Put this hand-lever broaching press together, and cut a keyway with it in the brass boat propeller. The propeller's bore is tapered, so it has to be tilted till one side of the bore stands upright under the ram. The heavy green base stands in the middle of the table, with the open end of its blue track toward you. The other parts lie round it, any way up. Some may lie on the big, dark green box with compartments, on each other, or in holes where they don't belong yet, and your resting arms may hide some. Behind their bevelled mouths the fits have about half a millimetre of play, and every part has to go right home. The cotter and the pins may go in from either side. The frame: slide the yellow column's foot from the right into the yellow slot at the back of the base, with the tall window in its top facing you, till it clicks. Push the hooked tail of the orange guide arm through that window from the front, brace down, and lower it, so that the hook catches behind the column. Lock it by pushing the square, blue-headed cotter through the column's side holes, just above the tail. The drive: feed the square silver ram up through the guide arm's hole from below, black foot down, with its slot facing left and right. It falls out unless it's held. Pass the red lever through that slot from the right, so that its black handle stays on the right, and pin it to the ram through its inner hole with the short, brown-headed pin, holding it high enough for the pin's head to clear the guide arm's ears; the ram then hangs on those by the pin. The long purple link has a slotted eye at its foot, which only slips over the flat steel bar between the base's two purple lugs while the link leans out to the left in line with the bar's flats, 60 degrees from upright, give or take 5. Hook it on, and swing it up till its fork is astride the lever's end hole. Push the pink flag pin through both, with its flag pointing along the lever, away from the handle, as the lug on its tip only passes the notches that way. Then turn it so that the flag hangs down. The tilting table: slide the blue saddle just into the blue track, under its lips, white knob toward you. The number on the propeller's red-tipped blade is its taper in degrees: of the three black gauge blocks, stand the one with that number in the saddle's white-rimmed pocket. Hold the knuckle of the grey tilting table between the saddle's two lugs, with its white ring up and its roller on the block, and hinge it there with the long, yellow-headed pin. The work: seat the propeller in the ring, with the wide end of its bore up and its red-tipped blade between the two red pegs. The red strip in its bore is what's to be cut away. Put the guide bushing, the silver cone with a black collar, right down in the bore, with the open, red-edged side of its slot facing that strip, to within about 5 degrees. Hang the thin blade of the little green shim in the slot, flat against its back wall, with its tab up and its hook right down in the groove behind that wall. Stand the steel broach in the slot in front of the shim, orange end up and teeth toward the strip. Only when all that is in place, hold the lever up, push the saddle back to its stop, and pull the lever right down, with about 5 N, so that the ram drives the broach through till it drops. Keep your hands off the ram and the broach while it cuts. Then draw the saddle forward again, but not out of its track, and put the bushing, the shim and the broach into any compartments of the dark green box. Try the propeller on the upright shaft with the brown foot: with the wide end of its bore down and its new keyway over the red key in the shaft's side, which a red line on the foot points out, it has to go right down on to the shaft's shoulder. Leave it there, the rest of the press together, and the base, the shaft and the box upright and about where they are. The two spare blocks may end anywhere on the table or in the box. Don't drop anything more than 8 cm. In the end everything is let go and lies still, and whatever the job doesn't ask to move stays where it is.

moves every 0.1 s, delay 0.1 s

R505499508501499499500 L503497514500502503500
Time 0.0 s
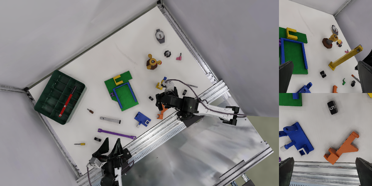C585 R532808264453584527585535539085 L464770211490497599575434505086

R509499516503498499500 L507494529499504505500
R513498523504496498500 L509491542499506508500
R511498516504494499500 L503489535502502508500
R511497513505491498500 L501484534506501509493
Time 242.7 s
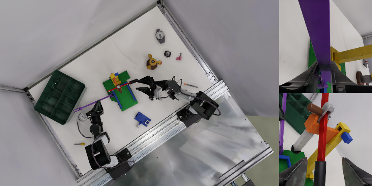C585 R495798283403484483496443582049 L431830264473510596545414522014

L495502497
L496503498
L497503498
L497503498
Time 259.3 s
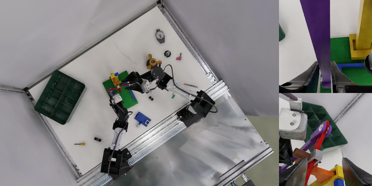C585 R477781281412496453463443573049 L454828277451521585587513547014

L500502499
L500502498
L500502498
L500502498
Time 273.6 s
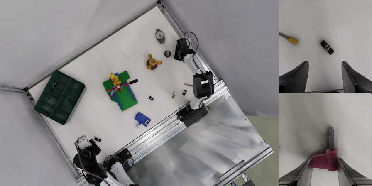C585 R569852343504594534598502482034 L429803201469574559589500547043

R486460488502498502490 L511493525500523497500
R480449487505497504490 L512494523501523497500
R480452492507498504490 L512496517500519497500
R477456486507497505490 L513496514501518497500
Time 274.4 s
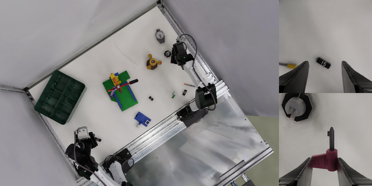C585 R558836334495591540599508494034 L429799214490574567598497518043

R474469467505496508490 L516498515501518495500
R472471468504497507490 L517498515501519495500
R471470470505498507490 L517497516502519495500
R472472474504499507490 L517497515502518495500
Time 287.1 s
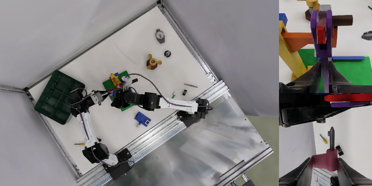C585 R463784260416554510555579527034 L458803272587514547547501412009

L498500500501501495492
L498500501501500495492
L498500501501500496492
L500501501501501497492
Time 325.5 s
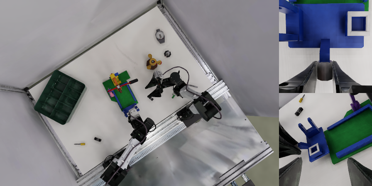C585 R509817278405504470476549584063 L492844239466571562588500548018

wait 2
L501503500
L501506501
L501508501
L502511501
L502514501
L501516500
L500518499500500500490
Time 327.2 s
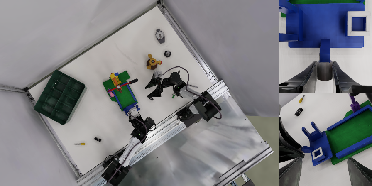C585 R509817278405504470476549584063 L493847240467570564588497548018

L498511496
L499507497
L500502499
hold
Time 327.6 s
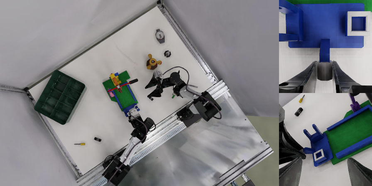C585 R509817278405504470476549584063 L492850239467570563588499547018

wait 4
L500498502
L501496504501501499490
L503494506
L504492508501501498490
L504492508
L502493510
L501493512
L500493513500501498490
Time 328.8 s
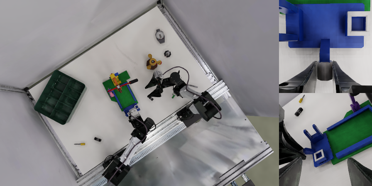C585 R509817278405504470476549584063 L492849239467570563588499547018

L500494515
L501494515
L502494517
L503494516
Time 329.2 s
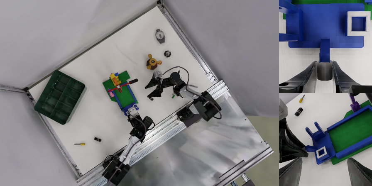C585 R509817278405504470476549584063 L490849241466570563587499548018

L503494516
L502494516
L501494516
L501493518
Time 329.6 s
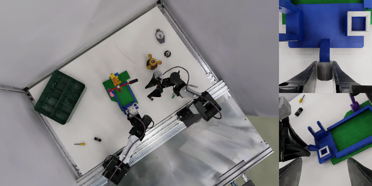C585 R509817278405504470476549584063 L490849243467571563588499548018

L500493518
L499493519
L499493518
L499493519
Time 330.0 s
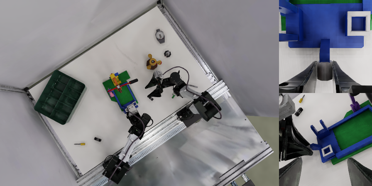C585 R509817278405504470476549584063 L489849245467571562588499547018

L499493518
L498493519
L498493519
L498493518
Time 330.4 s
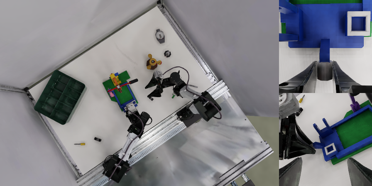C585 R509817278405504470476549584063 L488849247467571562588499547018

L497495517502500499490
L496496517
L497496515
L496497515501500500490
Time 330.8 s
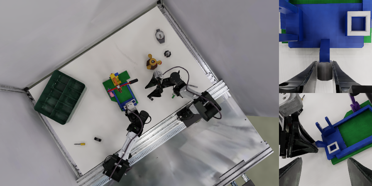C585 R509817278405504470476549584063 L487850249467571563588499547018

L495498515
L493499515
L492500514500500501490
L494500512
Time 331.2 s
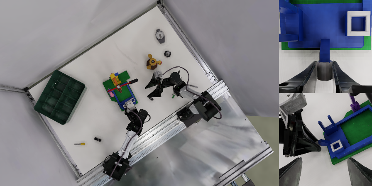C585 R509817278405504470476549584063 L486850251467570563588499547018

L495500510
L496500508
L496499507
L496499507
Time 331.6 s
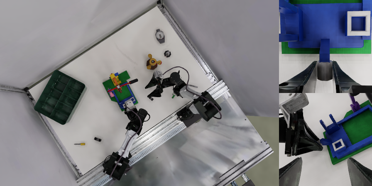C585 R509817278405504470476549584063 L485850252467570563588499547018

L496499507
L497499506
L500500500
L500500500
hold
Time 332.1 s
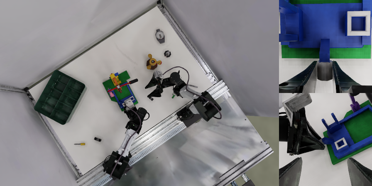C585 R509817278405504470476549584063 L485850253467570563588499548018

hold
L500500500500500500530
L500500500500500500530
L500500500500500500528
hold
L502500499
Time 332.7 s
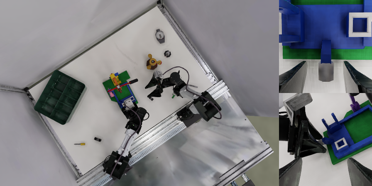C585 R509817278405504470476549584063 L484850254466570563588499548047

L502500499
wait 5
L501496500501500500500
L502492501502499500500
L505487498
L507483495
L509477490
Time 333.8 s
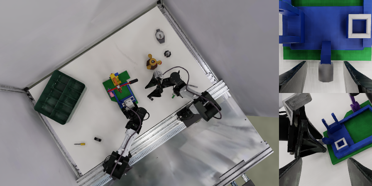C585 R509817278405504470476549584063 L484849254465569563588499548047

L507472485
L506467483
L506466480500499499500
R502498506496505496500 L496476480497499499500
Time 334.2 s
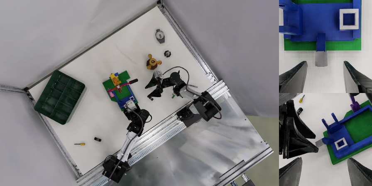C585 R509817278405504470476549584063 L488842252466568565588498547047

R503496512491510492500 L486487480494499500500
R506494515487515488495 L475492479492499500500
R508493517485517486495 L471493477491499500500
R512498514483518484494 L467489472491500499500
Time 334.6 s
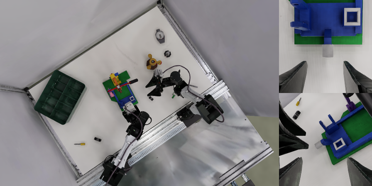C585 R509815281403507476484554583061 L485836249466569564587499549047

R515504512481518482500 L466488466490502499500
R513509506483514485500 L475495469490503499500
R516509504483514485500 L475497466489504499500
R518509502483514484500 L475497464488504499500
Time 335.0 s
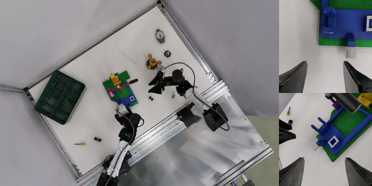C585 R512813285402517491504564577057 L475829244465570562586498551047

R515506501487512487500 L479501468489504499500
R519502499488513487494 L478497465490503498500
R523505497486514486494 L479497462490504498500
R520506496488511488495 L484503465490504498500
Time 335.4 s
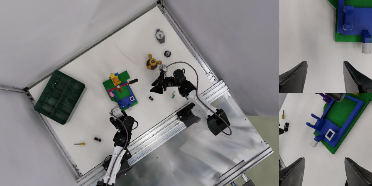C585 R517814285404528500520571568054 L468825239465573559586499551047

R524505494487512487500 L482501461490504498500
R527508491486513485500 L484502458490505497500
R532510491484515482495 L478502453490504497500
R535511492484517481495 L475499451491504496500
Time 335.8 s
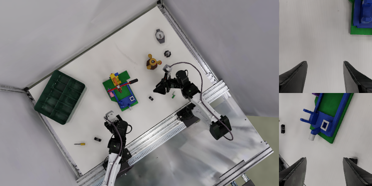C585 R523814284408539507536574557051 L461821231466574558586500551047

R535516497484517481500 L476494455492505496500
R534521500483518480500 L477491460493506496500
R526519499486513485500 L487497471493507496500
R524518504487513485500 L487494474494508496500
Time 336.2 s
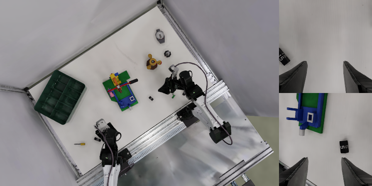C585 R532817285417554516556572541047 L450816220465576555584499554047

R525519508487513485500 L486490476495508496500
R529520512486516484500 L479487474497508496500
R531521513485517483500 L475484472498507496500
R533522509484516483500 L479484472500510497500
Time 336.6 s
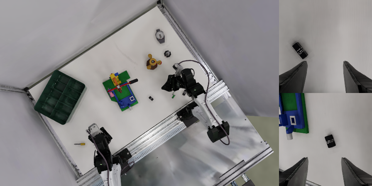C585 R539822289428567521570568524047 L441813213465578552583500556047

R534519506484515483500 L483484472502512498500
R536517504484515483500 L486485474504513500500
R537517501484514483500 L487485476506513502500
R538516497483514483500 L497489488505513501500
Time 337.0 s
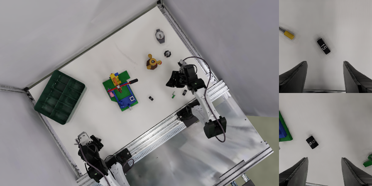C585 R549828293443580520582558501047 L429808202462577551581501559047

R539516494482513483500 L506493499504514500500
R539513490481512483500 L514496507503514499500
R539512488480512483500 L514498508503511498500
R539509483479511484500 L512498507504508497500
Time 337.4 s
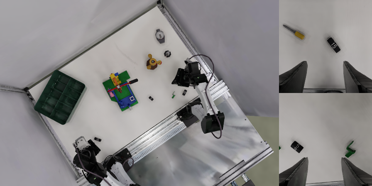C585 R560832294459590515588543480047 L426807198462576553584503555047

R540507480478510484500 L511497507504507497500
R540504476476510485500 L510497506504505497500
R539502474475509485500 L507498504503503498500
R537501471474508486500 L504499503
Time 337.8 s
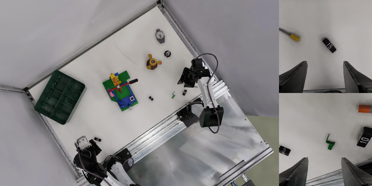C585 R571835293473596503588526461047 L429806199466575557587501550047

R533500469475506487500 L502500501
R524498471480503491500
R515503475485500494500
R508507479490499497500
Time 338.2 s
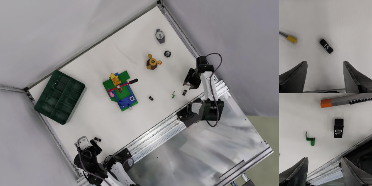C585 R579836289482598488586509450047 L430806200468574559587499549047

R505510481492498498500
R504512481492498498500
R503514481492498499500
R502514482493499499500
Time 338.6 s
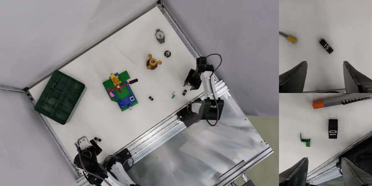C585 R581838288484598485586507449047 L430806200468574559587499549047

R502513483493499499500
R502512483494499499500
R502510484494499499500
R502508483494499499500
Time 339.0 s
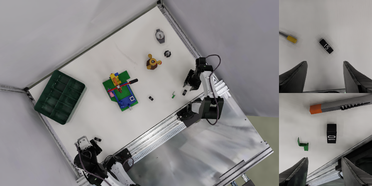C585 R581841288484598485586506449047 L430806200468574559587499549047

R502506484493499499500
R502504484493499499500
R502504483493499499500
R501503483493499499500
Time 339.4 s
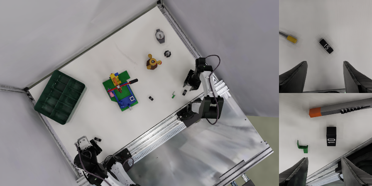C585 R581842288485598485586506449047 L430806200468574559587499549047

R501502483493499500500
R501502484494499500500
R501500487495499500500
R501499491496499500500
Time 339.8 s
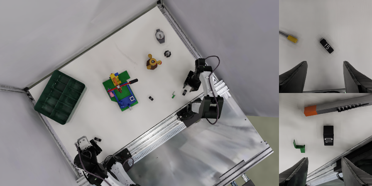C585 R581843285485597482586504449047 L430806200467574558587500549047

R501498494
R500499498
hold
hold
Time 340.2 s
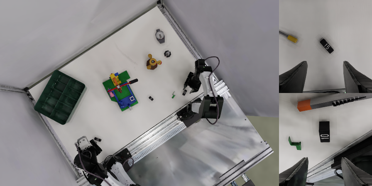C585 R581843283485597479587502450047 L430806200467574558587500549047

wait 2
R500500501
R500500501501499500500
R500510499501498500500
R500518498501497500500
R500519498501497500500
R499520501502497500500
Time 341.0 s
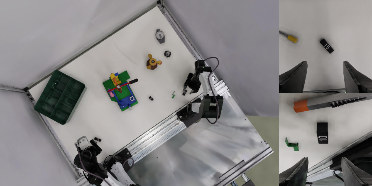C585 R581845282485596477587502451047 L430806200467574558587500549047

R499518505504498500500
R499518505504499500500
R498515504503499499500
R498513505503499499500
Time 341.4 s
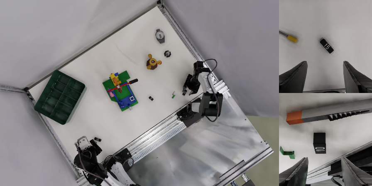C585 R581850281485596476588501452047 L430806200467574558587500549047

R498512506504499499500
R498513504503500500500
R498513503
R498512504
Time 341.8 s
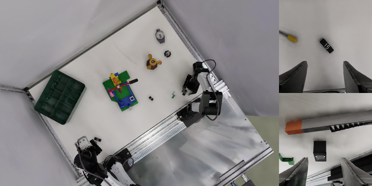C585 R581853281486596477588502452047 L430806200467575558587500549047

R498509505
R498506505503500500500
R498504505
R498503504
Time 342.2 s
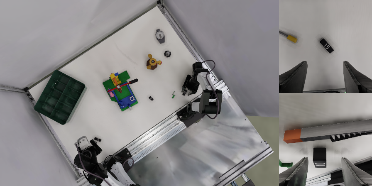C585 R581855281486596477588502452047 L430806200467575558587500549047

R498502503
R498502503
R498502502
R498501502
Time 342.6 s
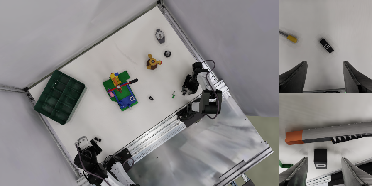C585 R581855281486596478588502453047 L430806200467575558587500549047

R498501501
hold
hold
hold
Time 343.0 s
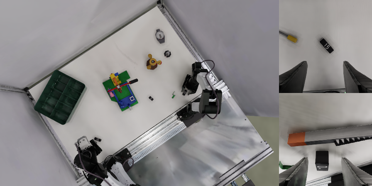C585 R580855282486597479589503454047 L430806200467575558587500549047

hold
R499499500500501500460
R500499500500501500460
R500499500500501500465
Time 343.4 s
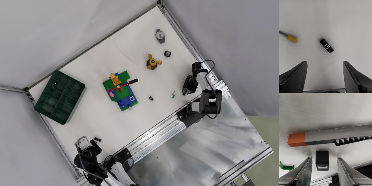C585 R580855282486597479588503453026 L430806200467575558587500549047

R501499500500500500485
R501499500500500500485
R501499500500500500485
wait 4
R501495504502500500490 L502497508500506499500
R501491509503500499490 L505495516500512498500
R501479507503500499490 L507493523500517496500
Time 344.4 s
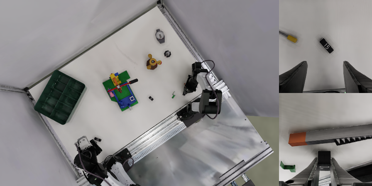C585 R580855282486597479588503452016 L430806200468575558588499548047

R501469506 L508489527501520496500
R498467507505496496490 L508486528503521496500
R496469507507493494490 L510486527504522497500
R489477510511490491490 L512486527504522496500
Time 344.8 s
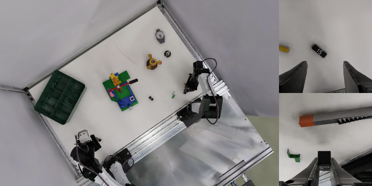C585 R580848284487598484589505454016 L431806207483578560594494534047

R485481516516488490490 L514486527504523496500
R481481520520488490490 L515487528504523495500
R478479523524489490490 L516488527504523495500
R475477524526490493490 L517489526505522494500
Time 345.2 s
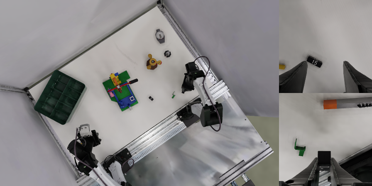C585 R574842285496600496595503469016 L433805215498577564598490516047

R472476524527491495490 L517488527505522494500
R469478526526492496490 L518489527505522493500
R466480531527491497490 L519489527506523493500
R464486537526491496490 L520490527506523492500
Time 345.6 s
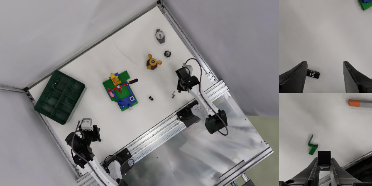C585 R566836287500599516599502485016 L436804222514575564599484497047

R462490542526490496490 L522490526506522492500
R457491545527489496490 L522490527507522491500
R452491546528488497490 L523490526507521491500
R460489539524492500490 L519490518506516492500
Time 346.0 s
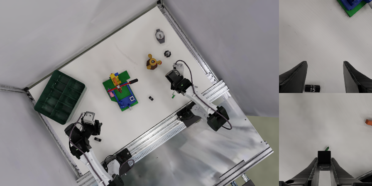C585 R556835292502594533600498500016 L440804230531572562595478478047

R457486537524493502490 L519490517506516492500
R454484534525493503490 L520490517506516492500
R455485530523493503490 L518490516506515493500
R449484526523493504490 L520492517506515492500
